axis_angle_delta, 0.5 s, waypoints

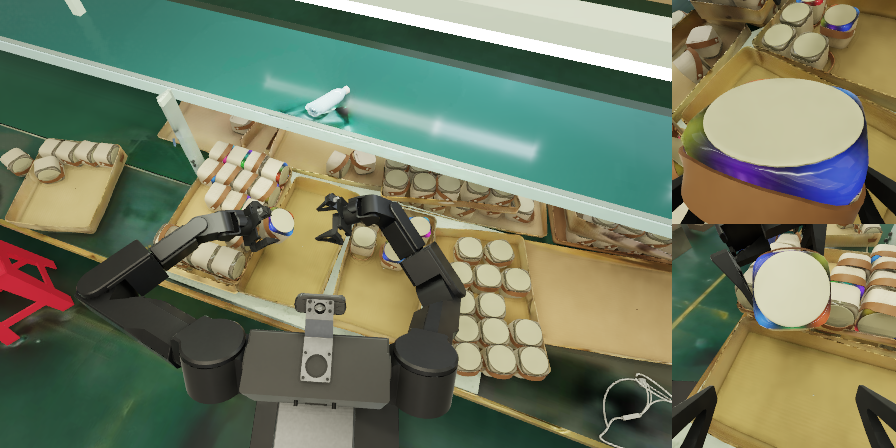R 443 40 294, -5 87 -49, 100 5 -2, 99. L 437 188 267, 39 -65 -65, -91 -36 -20, 91. Camera -130 -40 1279, 50 3 -86, 6 -100 0

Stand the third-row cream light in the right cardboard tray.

right position: -0.2 1.7 1.3; rotation: 0.79 -0.20 0.58 2.2; gripper: 10.0
left position: -1.0 -2.4 1.0; rotation: -0.99 -0.07 0.07 4.1; gripper: 5.0
